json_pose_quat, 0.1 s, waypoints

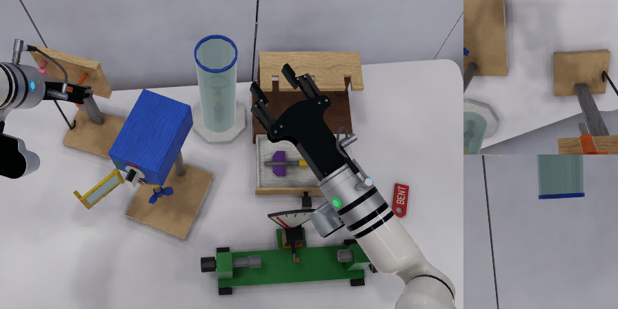R 466 -54 351, 87 47 17, -48 88 0, 44. L 558 244 234, 47 -19 -86, 38 93 1, 32. Camera 133 33 914, 39 -4 -92, -9 -100 0
{"right": {"position": [0.466, -0.054, 0.351], "rotation": [0.742, -0.159, 0.624, 0.189], "gripper": 0.044}, "left": {"position": [0.558, 0.244, 0.234], "rotation": [0.260, 0.187, 0.946, -0.049], "gripper": 0.032}}

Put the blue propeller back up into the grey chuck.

{"right": {"position": [0.467, -0.054, 0.351], "rotation": [0.742, -0.160, 0.623, 0.186], "gripper": 0.045}, "left": {"position": [0.568, 0.237, 0.231], "rotation": [0.258, 0.193, 0.945, -0.052], "gripper": 0.021}}
